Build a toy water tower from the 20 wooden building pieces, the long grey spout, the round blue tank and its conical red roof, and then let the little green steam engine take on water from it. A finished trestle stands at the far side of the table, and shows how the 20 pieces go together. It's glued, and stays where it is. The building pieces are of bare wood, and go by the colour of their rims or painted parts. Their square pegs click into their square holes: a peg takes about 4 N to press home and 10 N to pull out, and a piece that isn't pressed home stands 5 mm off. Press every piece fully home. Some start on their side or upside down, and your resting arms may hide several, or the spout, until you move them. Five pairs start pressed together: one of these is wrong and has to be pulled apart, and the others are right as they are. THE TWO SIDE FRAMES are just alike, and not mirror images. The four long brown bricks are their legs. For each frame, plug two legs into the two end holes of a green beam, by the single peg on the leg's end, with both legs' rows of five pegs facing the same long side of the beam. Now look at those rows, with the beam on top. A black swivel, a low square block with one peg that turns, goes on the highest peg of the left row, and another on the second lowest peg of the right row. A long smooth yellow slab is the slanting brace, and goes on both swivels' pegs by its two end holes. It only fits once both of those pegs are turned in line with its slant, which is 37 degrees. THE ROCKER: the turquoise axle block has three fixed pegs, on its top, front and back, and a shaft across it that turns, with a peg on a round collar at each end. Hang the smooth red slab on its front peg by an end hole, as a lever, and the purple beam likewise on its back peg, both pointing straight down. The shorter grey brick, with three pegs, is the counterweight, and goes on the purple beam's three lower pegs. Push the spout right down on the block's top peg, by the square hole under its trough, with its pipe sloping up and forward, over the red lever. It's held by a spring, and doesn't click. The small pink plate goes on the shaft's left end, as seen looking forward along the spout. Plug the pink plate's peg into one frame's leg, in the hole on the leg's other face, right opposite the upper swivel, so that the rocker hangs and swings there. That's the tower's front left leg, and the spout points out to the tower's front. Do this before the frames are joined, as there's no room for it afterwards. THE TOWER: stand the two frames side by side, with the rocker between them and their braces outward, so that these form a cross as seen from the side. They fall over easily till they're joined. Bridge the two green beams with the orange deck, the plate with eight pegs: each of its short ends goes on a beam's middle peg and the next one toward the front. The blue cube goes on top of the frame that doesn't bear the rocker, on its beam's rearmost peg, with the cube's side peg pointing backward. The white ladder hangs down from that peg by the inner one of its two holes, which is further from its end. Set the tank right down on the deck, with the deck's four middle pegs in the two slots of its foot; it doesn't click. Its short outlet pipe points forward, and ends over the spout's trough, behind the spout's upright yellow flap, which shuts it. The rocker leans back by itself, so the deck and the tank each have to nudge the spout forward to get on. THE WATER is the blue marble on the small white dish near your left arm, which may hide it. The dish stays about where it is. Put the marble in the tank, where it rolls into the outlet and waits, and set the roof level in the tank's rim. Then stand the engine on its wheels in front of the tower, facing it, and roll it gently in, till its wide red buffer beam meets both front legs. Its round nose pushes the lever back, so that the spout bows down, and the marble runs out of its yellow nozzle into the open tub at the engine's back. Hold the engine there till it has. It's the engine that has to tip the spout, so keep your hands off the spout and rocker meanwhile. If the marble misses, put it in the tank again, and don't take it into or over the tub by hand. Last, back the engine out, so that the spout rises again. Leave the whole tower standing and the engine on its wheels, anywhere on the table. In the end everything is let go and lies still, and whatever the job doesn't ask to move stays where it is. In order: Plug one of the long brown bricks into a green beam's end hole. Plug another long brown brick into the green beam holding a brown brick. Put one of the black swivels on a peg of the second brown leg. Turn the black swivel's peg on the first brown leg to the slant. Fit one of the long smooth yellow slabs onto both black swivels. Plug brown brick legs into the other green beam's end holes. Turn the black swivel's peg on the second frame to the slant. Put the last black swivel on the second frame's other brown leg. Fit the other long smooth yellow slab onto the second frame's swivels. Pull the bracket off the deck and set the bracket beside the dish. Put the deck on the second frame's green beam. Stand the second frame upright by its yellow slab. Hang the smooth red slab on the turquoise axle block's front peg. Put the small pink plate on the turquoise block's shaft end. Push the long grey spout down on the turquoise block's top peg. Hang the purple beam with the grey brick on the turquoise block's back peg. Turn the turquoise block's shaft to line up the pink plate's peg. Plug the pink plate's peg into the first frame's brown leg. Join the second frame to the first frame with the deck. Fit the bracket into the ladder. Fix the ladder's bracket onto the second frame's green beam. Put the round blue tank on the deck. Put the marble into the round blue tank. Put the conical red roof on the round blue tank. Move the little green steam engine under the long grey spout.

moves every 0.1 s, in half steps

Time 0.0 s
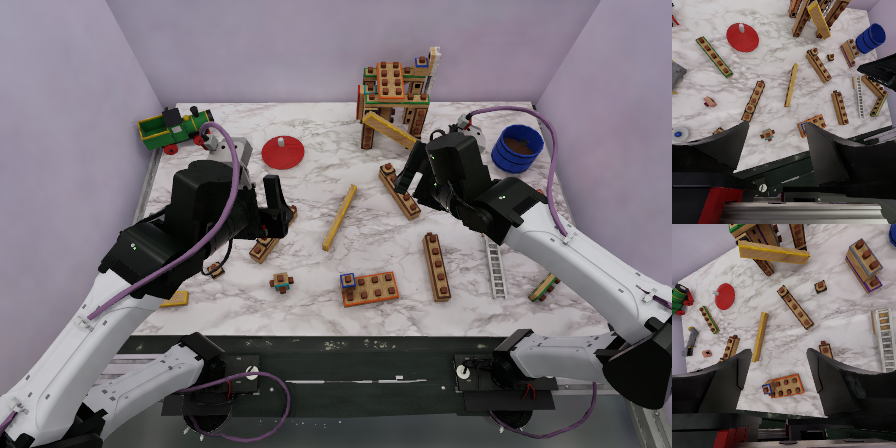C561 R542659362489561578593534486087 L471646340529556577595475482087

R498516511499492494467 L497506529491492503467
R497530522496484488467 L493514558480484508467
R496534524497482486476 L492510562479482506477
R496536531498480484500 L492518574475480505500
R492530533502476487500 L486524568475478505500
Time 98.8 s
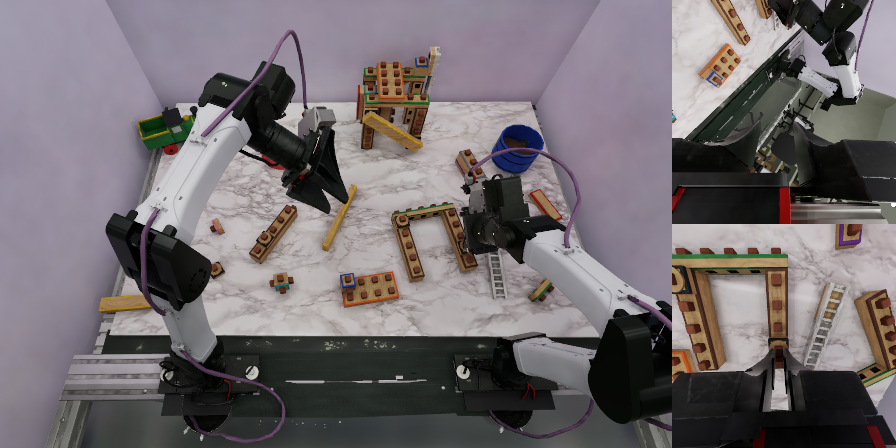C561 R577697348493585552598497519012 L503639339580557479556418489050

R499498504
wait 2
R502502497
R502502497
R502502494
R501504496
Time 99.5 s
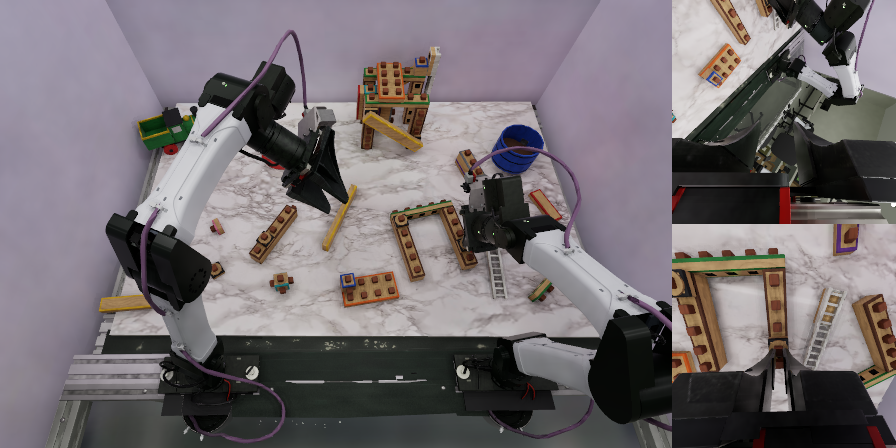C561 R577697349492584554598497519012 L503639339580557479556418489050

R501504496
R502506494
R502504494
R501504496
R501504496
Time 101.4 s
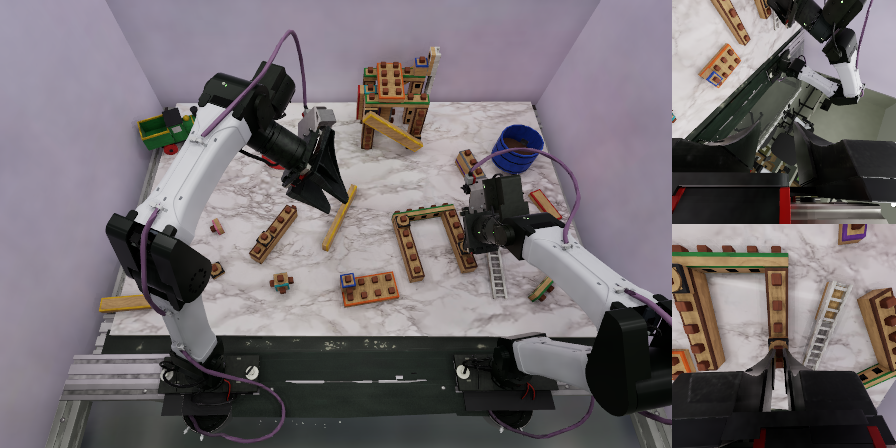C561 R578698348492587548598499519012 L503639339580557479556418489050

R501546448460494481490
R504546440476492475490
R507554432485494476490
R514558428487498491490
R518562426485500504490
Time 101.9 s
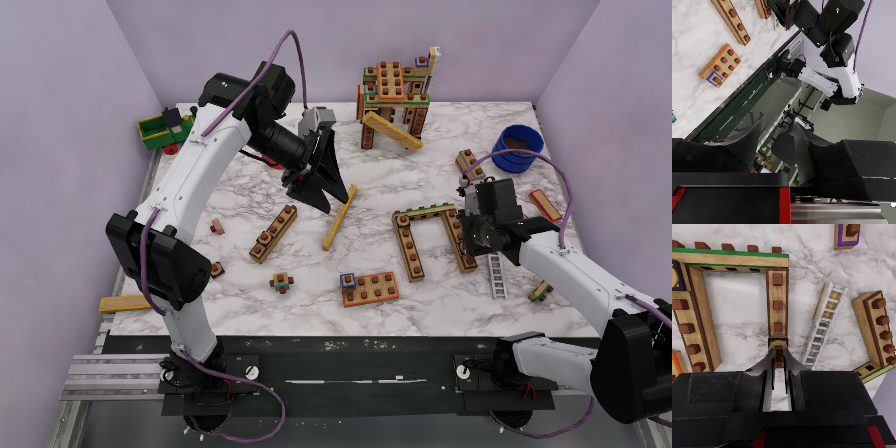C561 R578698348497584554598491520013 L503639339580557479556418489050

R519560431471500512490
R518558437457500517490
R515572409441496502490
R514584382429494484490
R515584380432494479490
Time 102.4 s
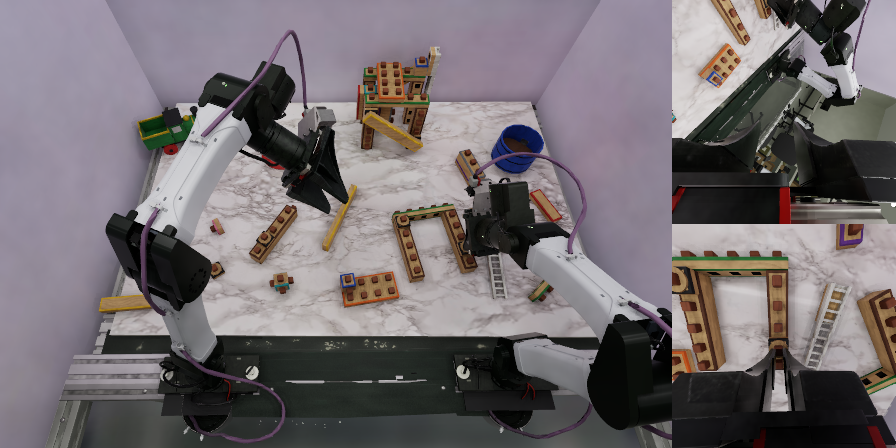C561 R578698348490584554598500519012 L503639339580557479556418489050

R511554426453496481490
R507526468472498488490
R499498502490498493490
R493472532508498496490
R494478527511498498490
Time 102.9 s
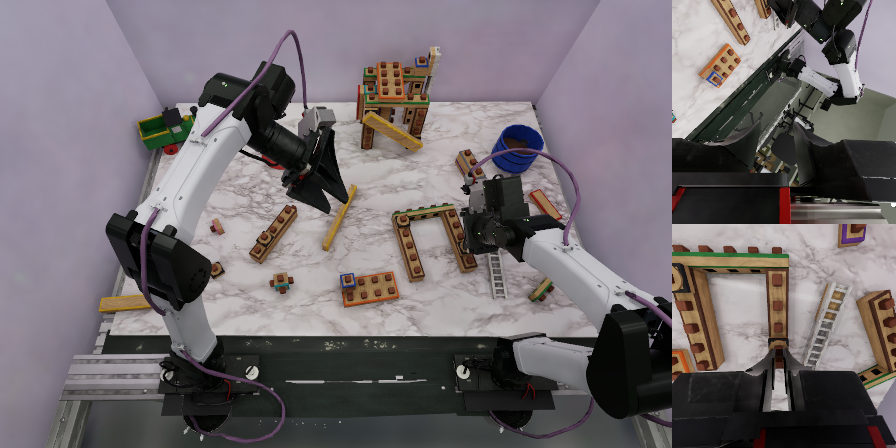C561 R578698348492586551598497520012 L503639339580557479556418489050

R494478527514498497490
R496484521508498498490
R496490514506498499490
R495490511
R495490511
R495490511
R495490511
R495490511
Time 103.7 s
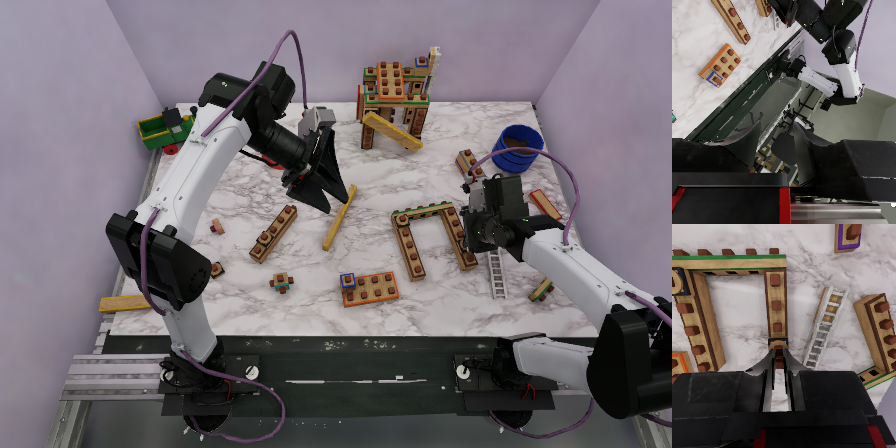C561 R578698349493585552598496520012 L503639339580557479556418489050

R495490511
R496490509
R498492511
R499492509
R499492509
R499492509
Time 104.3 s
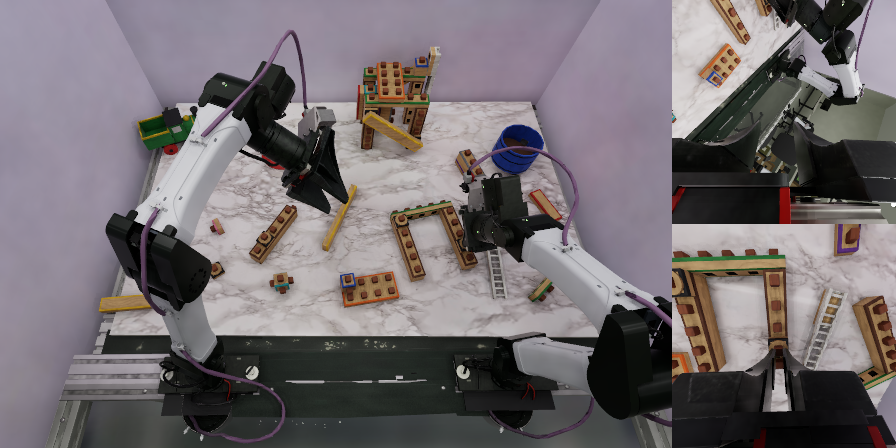C561 R577697350493584553598496520012 L503639339580557479556418489050

R498494506
R499496504
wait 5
R501502498500514500490
R502502497499530502490
R504502498499544502490
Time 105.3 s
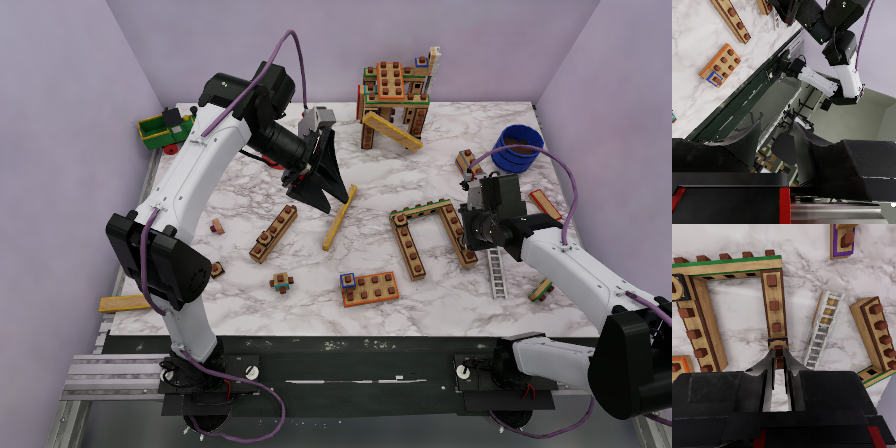C561 R577696351496584555599495516012 L503639339580557479556418489050

R504502498499552502490
R508506496498558503490
R510506492498560503490
R513508487495562504490
R514508486496562502490
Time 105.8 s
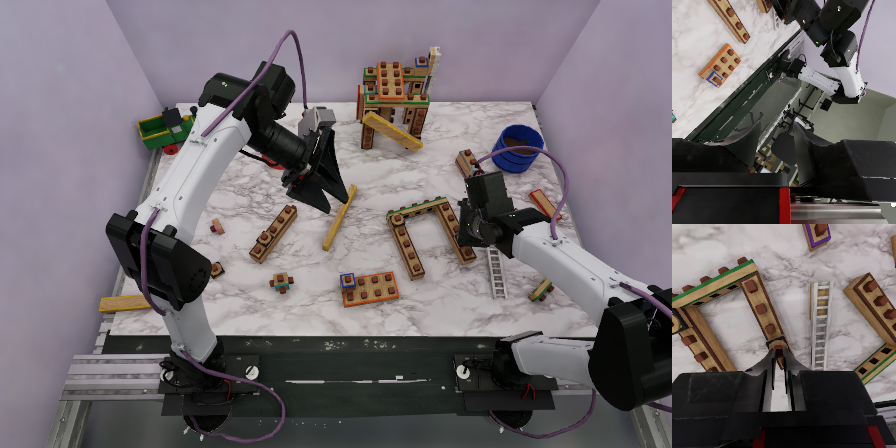C561 R576696352510583555599496488012 L503639339580557479556418489050

R514508486494562501490
R514508483494564501490
R517508482494550501490
R518508481496536499490
R519508479495522497490
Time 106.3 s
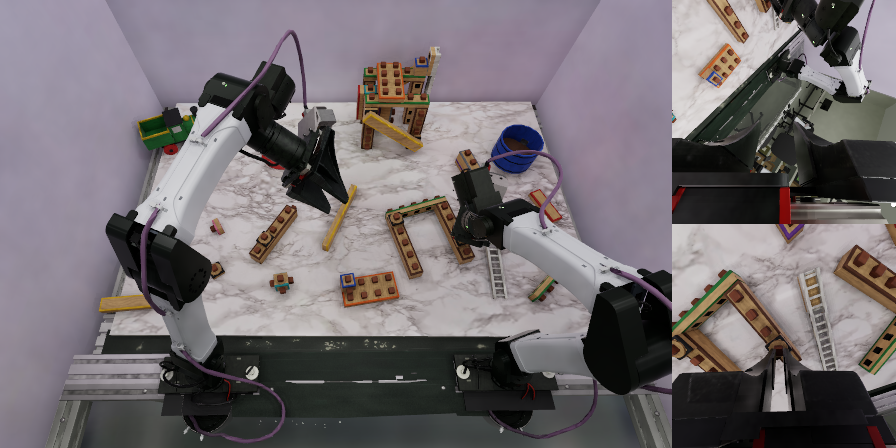C561 R576696353521583551593498464012 L503639339580557479556418489050

R516506479495516497490
R515506481493512496490
R515506481493510496490
R513506484493508496490
R509504487495504497490
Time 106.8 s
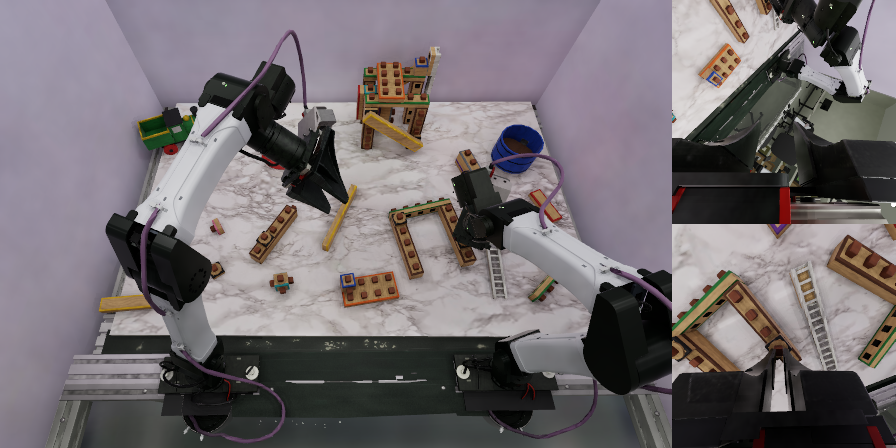C561 R577696351525584549591497460012 L503639339580557479556418489050

R506504492
R503502495
R502502497
R502502497
R502502497
R502502497
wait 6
R501502498498500499521
R501502498498500499521
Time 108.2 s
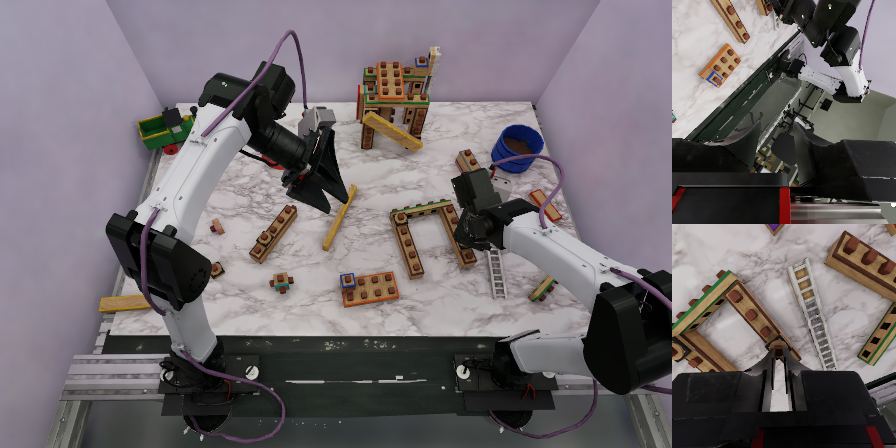C561 R578697350526584548591496458022 L503639339580557479556418489050

R503502499501500498519
hold
hold
R496502499
R496502499
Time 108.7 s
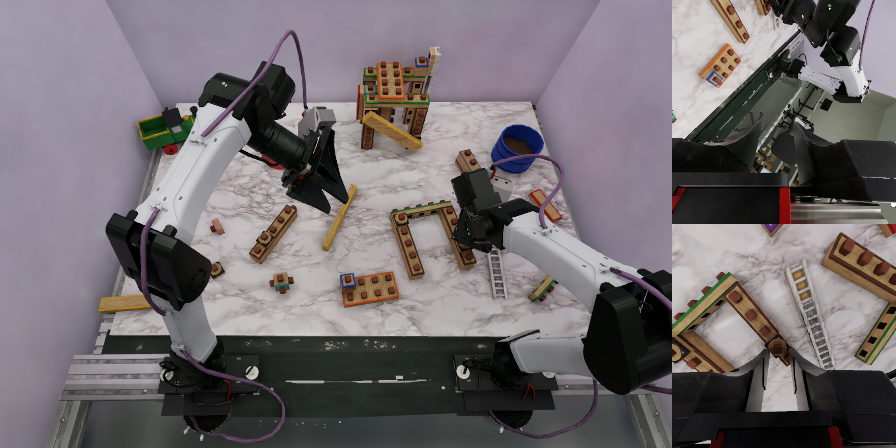C561 R578696350527584548591495458032 L503639339580557479556418489050

hold
hold
hold
hold
hold
hold
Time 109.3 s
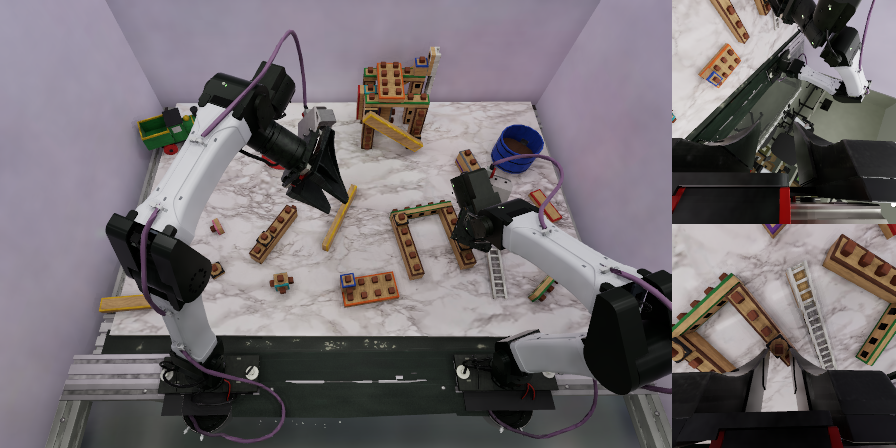C561 R578696351526583549591495458032 L503639339580557479556418489050

R499502497
R501504496
R501504496
hold
hold
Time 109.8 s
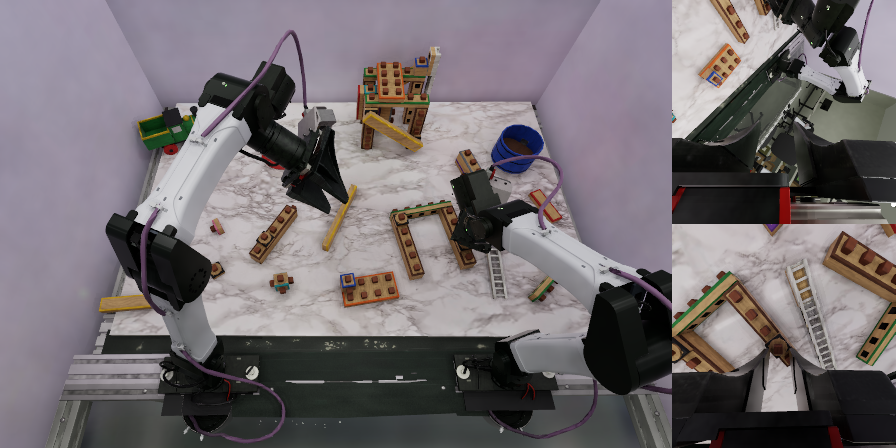C561 R578697350526583548591495459032 L503639339580557479556418489050

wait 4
R489462491497498501500
R482426481497498498500
R460414495490486501500
R445414518487476501500
R460450517483480501500
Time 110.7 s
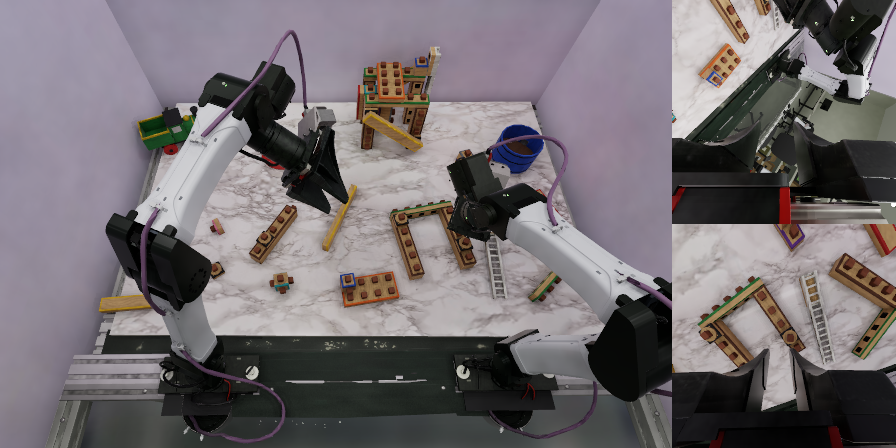C561 R571684353521583551594498466032 L503639339580557479556418489050

R453480517473474497500
R446492517469468496500
R428484529469460499500
R421480536473456501500
R420484531472454503500
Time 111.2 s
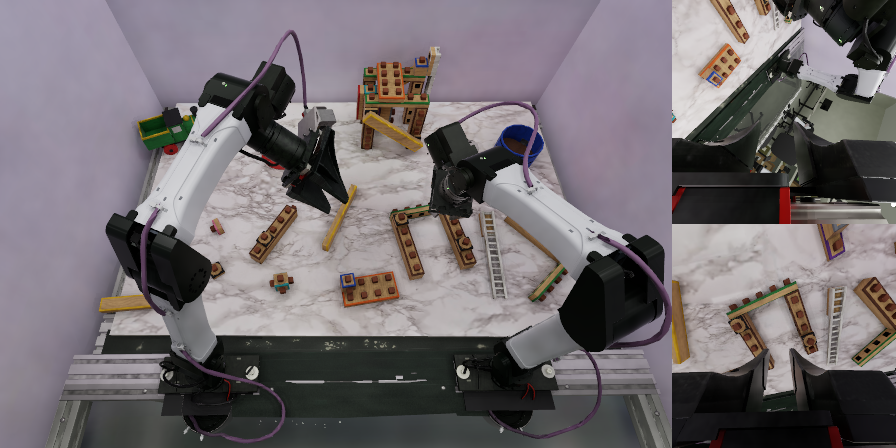C561 R559681360511590543599495486032 L503639339580557479556418489050

R420492526470452502500
R423498521470454502500
R433504513473458501500
R446504505476464501500
R461514498480472501500
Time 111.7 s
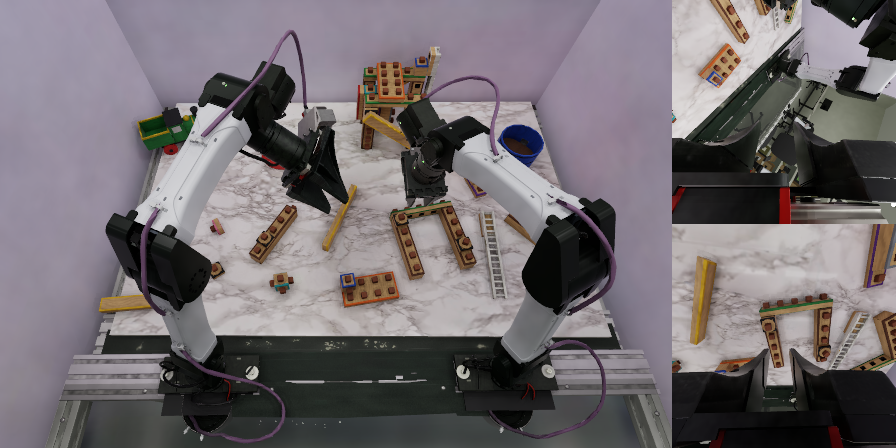C561 R546680366499594533599498510032 L503639339580557479556418489050

R471520497484480499500
R479524496487484498500
R483522501488488499500
R483518503493490500500
R484514506494492501500
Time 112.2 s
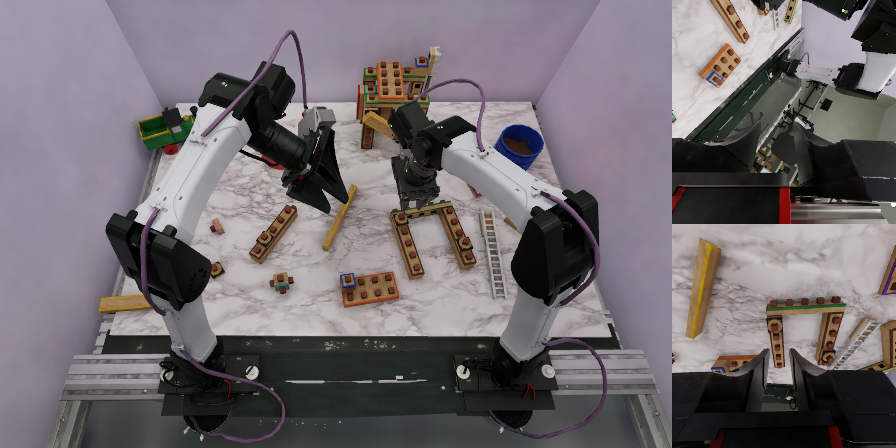C561 R543684365497596527598498518032 L503639339580557479556418489050

R483514508496492502500
R479516510496492502500
R481514511496492502500
R483510511497494501500
R486504510
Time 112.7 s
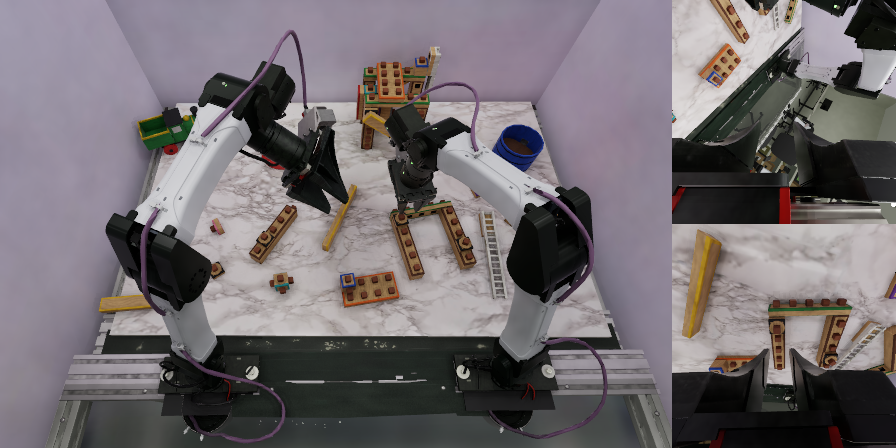C561 R542686365496597525598499521032 L503639339580557479556418489050

R486500510
R488498511
R488498511
R490500508
R496502502
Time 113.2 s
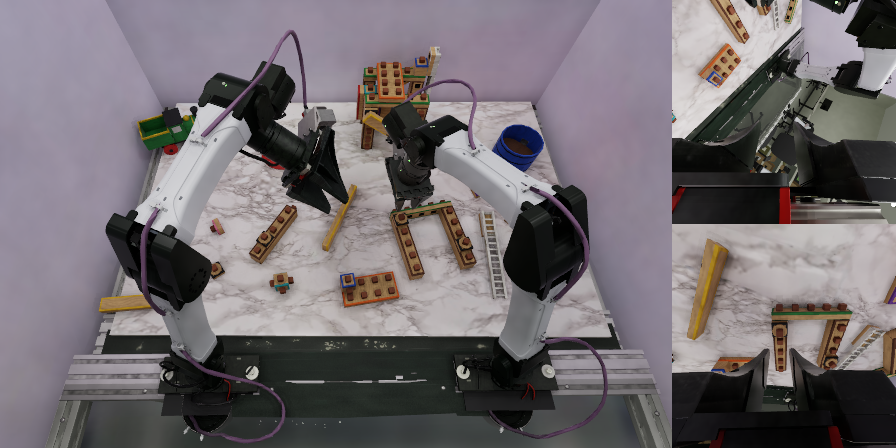C561 R540686367495596526598499522032 L503639339580557479556418489050

hold
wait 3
R503520499
R506536502
R506538502
R508548498
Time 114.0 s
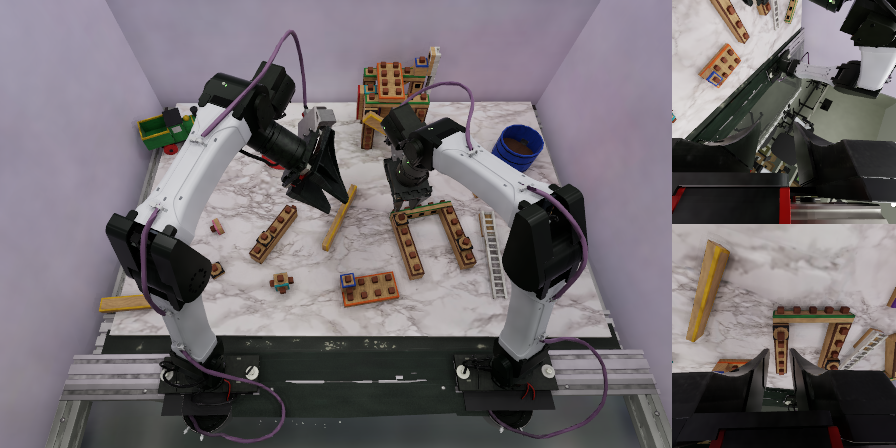C561 R540688367494596526597500523032 L503639339580557479556418489050

R509550497
R508548498
R508540498
R507536500
R508534498
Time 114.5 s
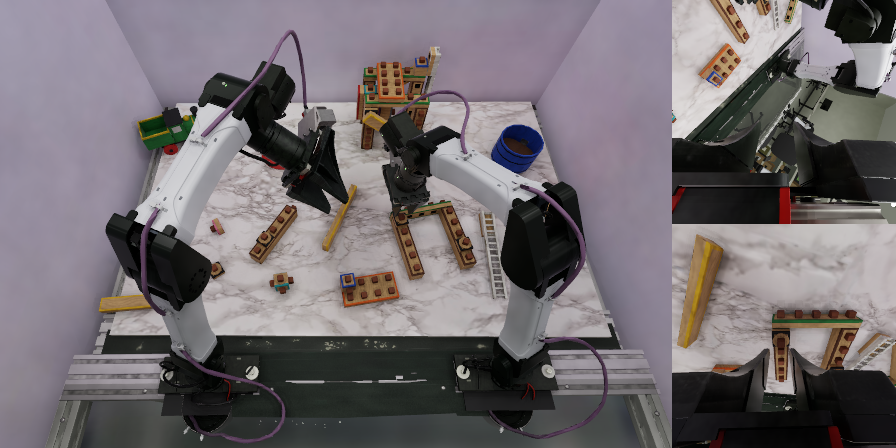C561 R540693368494596526597500523032 L503639339580557479556418489050

R509536497
R509538497
R509538497
R511532495
R511526495
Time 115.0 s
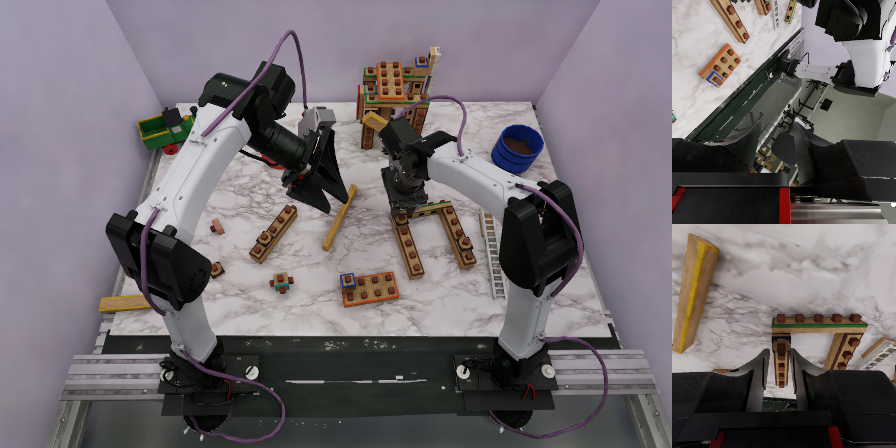C561 R540696368494596526597500523032 L503639339580557479556418489050

R512520493
R512518493
R512518493
R512518493
R510516492
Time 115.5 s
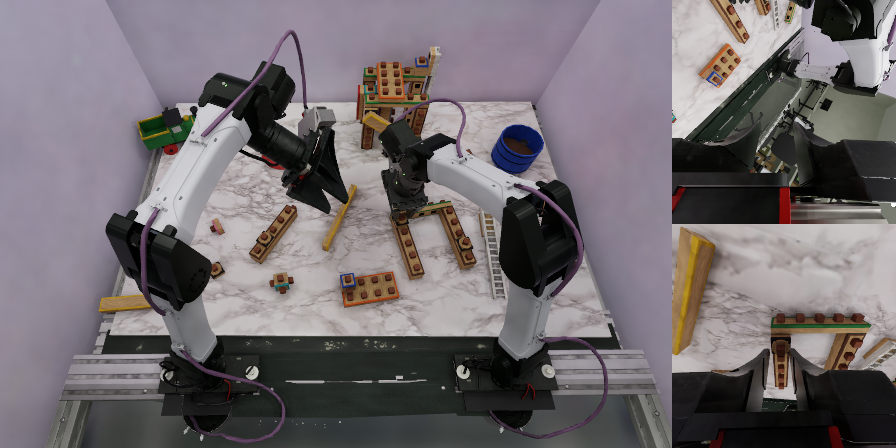C561 R540698367494597525597500523032 L503639339580557479556418489050

R505508496
R503504499
hold
hold
hold
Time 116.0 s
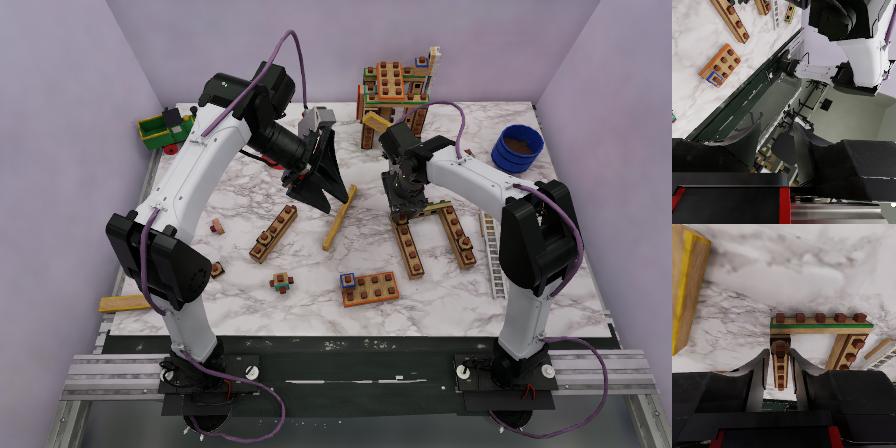C561 R540699367495597525597499523032 L503639339580557479556418489050

R503498499500500500468
R503498499500500500468
R503498499500500500479
R501498498499500502488
R501498498497500501488
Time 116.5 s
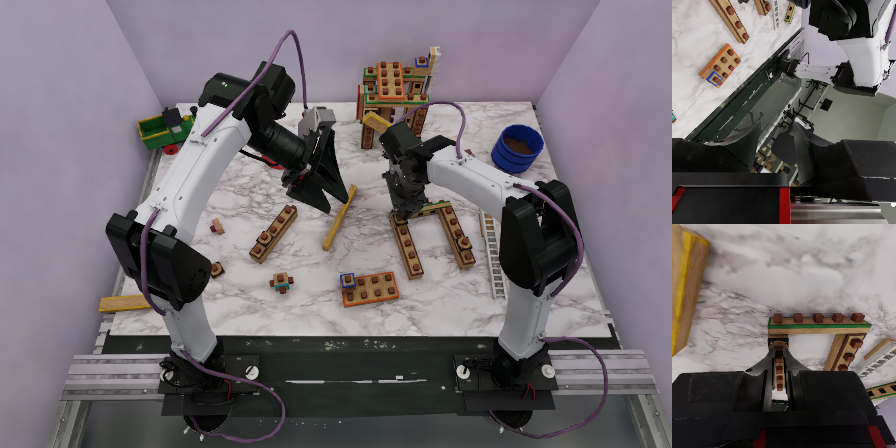C561 R541699367495597525597499523012 L503639339580557479556418489050

R501498498498500499488
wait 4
R501500498500516500490
R501500498500530500490
R501502498500546500490
R504502498500554500490
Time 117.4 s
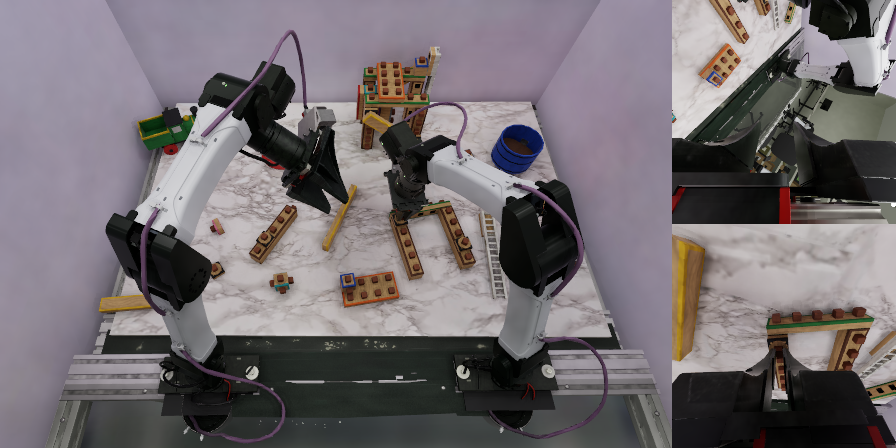C561 R541699367497597526599500513012 L503639339580557479556418489050

R504500498500560500490
R506500499500562500490
R505502496498562499490
R506502499499564497490
R506502499499564497490
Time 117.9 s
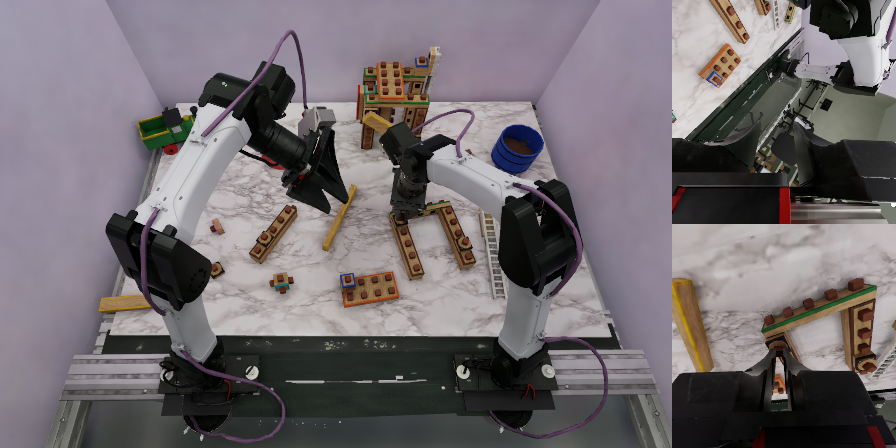C561 R541699367504597525598501480012 L503639339580557479556418489050

R508502498499564497490
R506500499499548497490
R506500499501532496490
R503500499501518496490
R503500499501512496490
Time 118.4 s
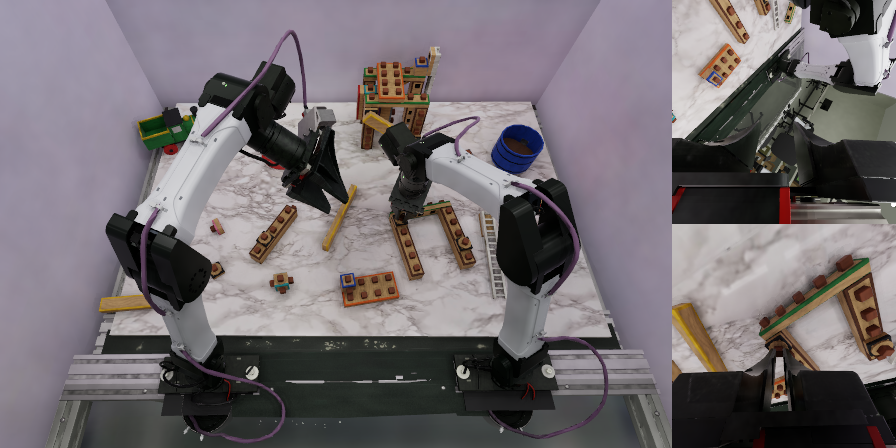C561 R541699367509597524592501460012 L503639339580557479556418489050

R502500501501508496490
R502500501501506496490
R502500501501504496490
hold
hold
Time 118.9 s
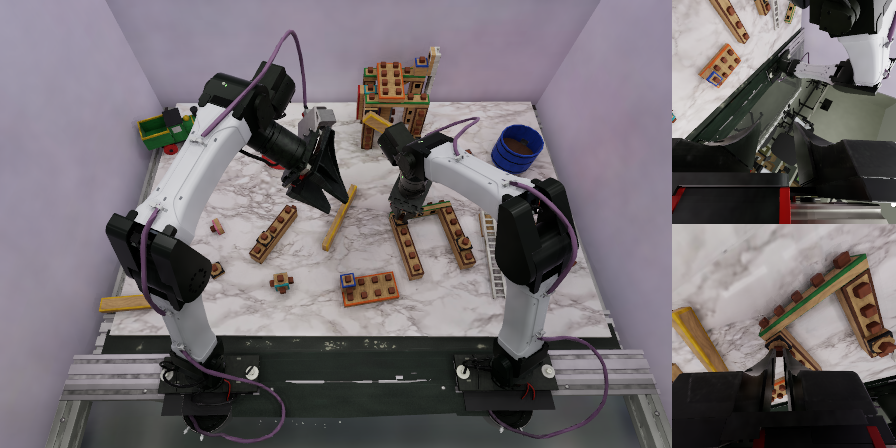C561 R541699367511597523590500457012 L503639339580557479556418489050

R501500503501500498521
R501500503501500498521
R501500503501500498519
hold
hold
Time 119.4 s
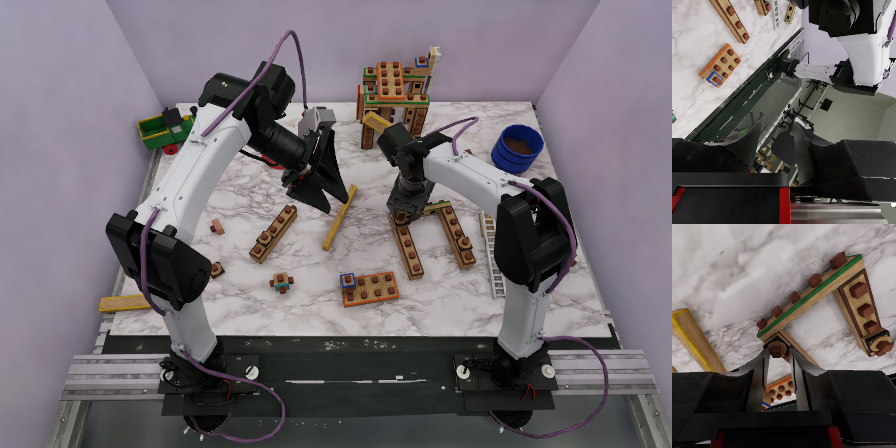C561 R542699366513597523590499456032 L503639339580557479556418489050

hold
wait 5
R500496500 L503530507511500509488
R500494500500502500500 L506560513522502517488
R500494500 L504564515524502518492
R500490500 L506570521532502521500
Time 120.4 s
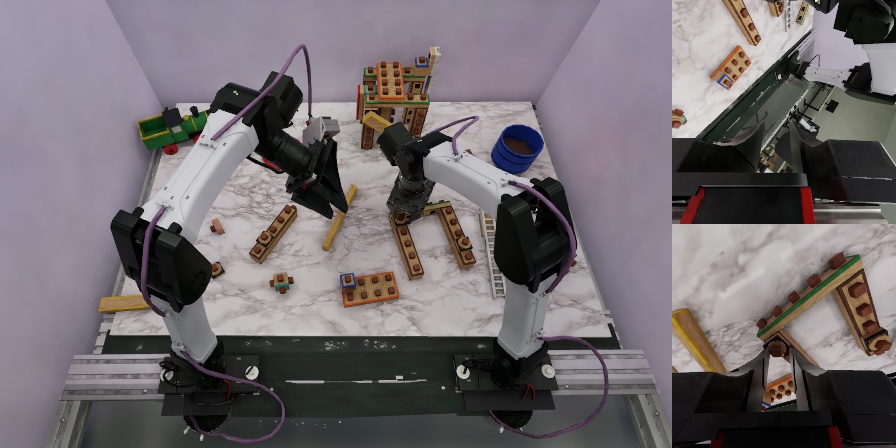C561 R542699366513596523590498456032 L504647340575562479561422486038

R500488500 L503568531541500522500
R500490500 L501554527538500518500
R500488500 L501560532542500520500
R500486500 L501566539548498522500
R500486500 L498552532540498519500
